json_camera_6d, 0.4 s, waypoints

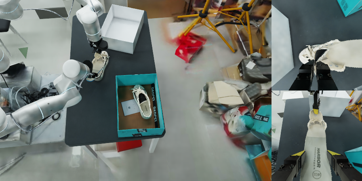R -314 -111 1472, 8 1 100, 98 16 -8, 56. L -277 -287 1576, 2 42 91, -38 84 -38, 6. Camera 1392, 0 -46 -89
{"right": {"position": [-0.314, -0.111, 1.472], "rotation": [0.163, -0.987, -0.002, 0.983, 0.163, -0.078], "gripper": 0.056}, "left": {"position": [-0.277, -0.287, 1.576], "rotation": [0.926, 0.334, -0.176, -0.377, 0.845, -0.380], "gripper": 0.006}}

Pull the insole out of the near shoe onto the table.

{"right": {"position": [-0.324, -0.080, 1.411], "rotation": [0.166, -0.986, -0.005, 0.983, 0.166, -0.084], "gripper": 0.017}, "left": {"position": [-0.277, -0.287, 1.576], "rotation": [0.926, 0.334, -0.175, -0.377, 0.845, -0.379], "gripper": 0.000}}
